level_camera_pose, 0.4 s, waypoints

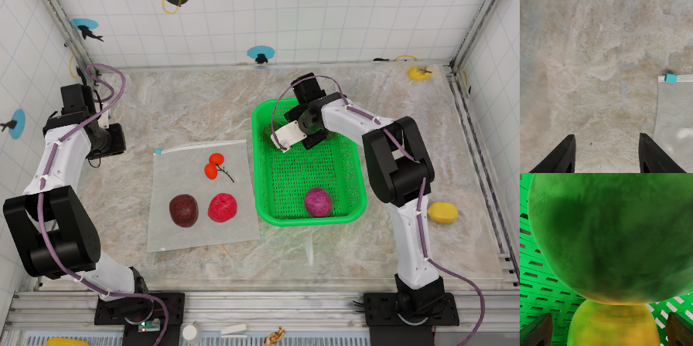R 74 909 654, -19 89 41, -54 -44 72, 68. L -400 804 546, -10 89 44, 97 0 22, 34. Camera 947, -4 87 50, 100 4 0
R518727413481589541446456572068 L400701386490589544597500522034

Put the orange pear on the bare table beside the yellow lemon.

R519727413481589541446455571066 L400701386490589544597500523034
